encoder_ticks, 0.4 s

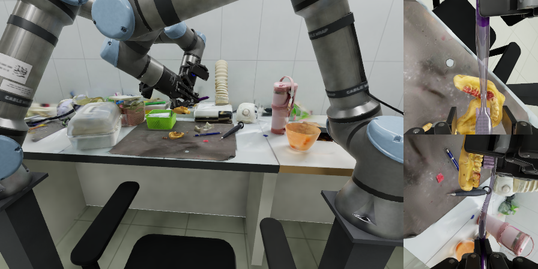R joints -1 -117 -80 -121 57 37, 286 -34 198, 54 -63 -55, 66 -8 74, 8. L joints -125 -123 -72 -108 82 -255, 351 43 140, -52 19 -83, -54 68 49, 56. Camera -430 -129 377, 91 9 -40, 10 -99 0
2038,714,1142,667,2696,2468,8,623,651,1228,820,2978,-859,56

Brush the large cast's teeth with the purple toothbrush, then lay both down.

2065,727,1122,648,2705,2533,0,623,651,1228,820,2978,-859,16
